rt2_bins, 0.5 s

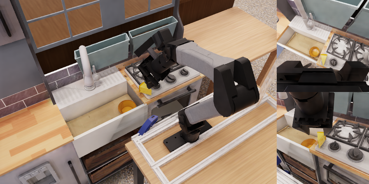R 234 13 82, 52 24 -82, 40 -92 -1, 49. Camera -318 420 812, 56 -34 -75, -52 -85 0

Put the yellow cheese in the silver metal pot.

0 143 134 108 128 128 119 86
